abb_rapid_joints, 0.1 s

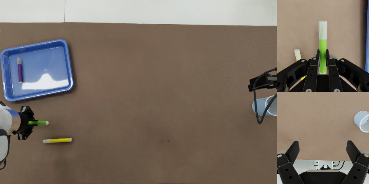R joints -4 0 5 -92 1 88 1, 538 -388 322, -8 3 -100, 1 -100 -3, 88. L joints 3 -14 -2 -145 1 131 -87, 428 448 71, -3 3 -100, 100 0 -3, 15. Camera 444 12 865, 15 -2 -99, 0 -100 2
T_ROB_R: MoveAbsJ [-4.1,0.5,4.5,-92.2,1.0,88.3,1.0], vmax, fine, tool0;
T_ROB_R: g_MoveTo 87.6;
T_ROB_L: MoveAbsJ [3.1,-13.8,-2.3,-145.3,1.2,131.2,-86.6], vmax, fine, tool0;
T_ROB_L: g_MoveTo 15.4;

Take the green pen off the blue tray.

T_ROB_L: MoveAbsJ [3.2,-13.9,-2.1,-150.5,-1.1,137.4,-88.4], vmax, fine, tool0;
T_ROB_L: g_MoveTo 0.0;
